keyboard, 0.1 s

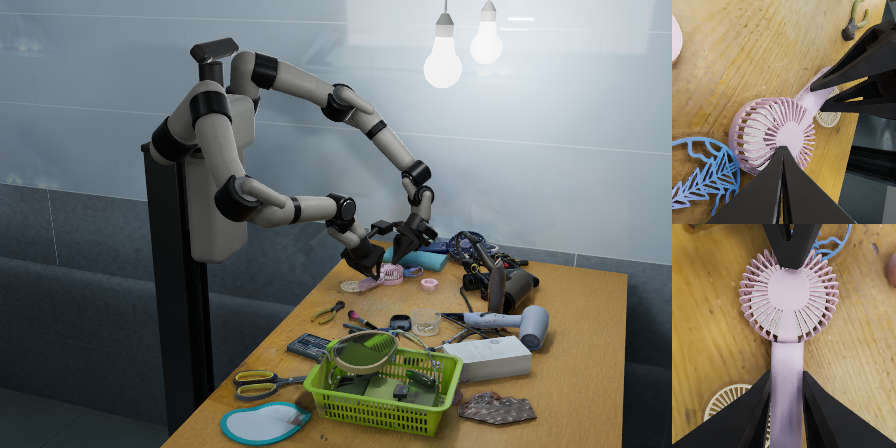R 95 788 1776, 34 87 37, 72 1 -69, 22. L 156 774 1838, -51 67 -54, -77 -64 -8, 0. Camera 823, 0 34 94, 100 0 0

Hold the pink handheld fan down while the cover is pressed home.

R> a1 f1 x10 L> r1
